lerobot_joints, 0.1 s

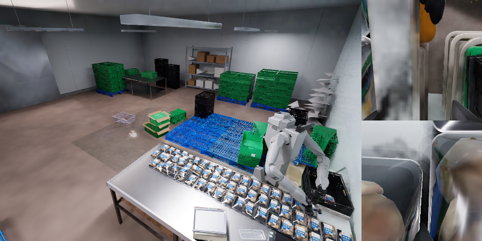R joints -53 -58 89 84 -74 -33 2, 598 -304 20, 35 27 -90, 51 -86 -6, 0. L joints 52 15 -85 -73 -25 -3 72, 506 -116 20, -13 -13 -98, -48 87 -5, 53. Torso joints -222. Base. Camera 961 -2042 1727, -79 42 -45, 47 88 0
{"right_j1.pos": -53.5, "right_j2.pos": -57.9, "right_j3.pos": 89.2, "right_j4.pos": 84.2, "right_j5.pos": -73.7, "right_j6.pos": -32.7, "right_j7.pos": 1.5, "right_grip.pos": 0, "left_j1.pos": 52.4, "left_j2.pos": 14.6, "left_j3.pos": -85.3, "left_j4.pos": -73.1, "left_j5.pos": -24.6, "left_j6.pos": -2.6, "left_j7.pos": 72.3, "left_grip.pos": 59, "t1.pos": -221.5, "forward.pos": 0.0, "left.pos": 0.0, "turn_left.pos": 0.0}

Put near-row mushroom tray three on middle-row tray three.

{"right_j1.pos": -52.9, "right_j2.pos": -57.5, "right_j3.pos": 89.0, "right_j4.pos": 84.9, "right_j5.pos": -74.8, "right_j6.pos": -32.9, "right_j7.pos": 1.0, "right_grip.pos": 0, "left_j1.pos": 52.0, "left_j2.pos": 14.7, "left_j3.pos": -84.8, "left_j4.pos": -73.2, "left_j5.pos": -25.2, "left_j6.pos": -2.7, "left_j7.pos": 69.5, "left_grip.pos": 60, "t1.pos": -221.5, "forward.pos": 0.0, "left.pos": 0.0, "turn_left.pos": 0.0}
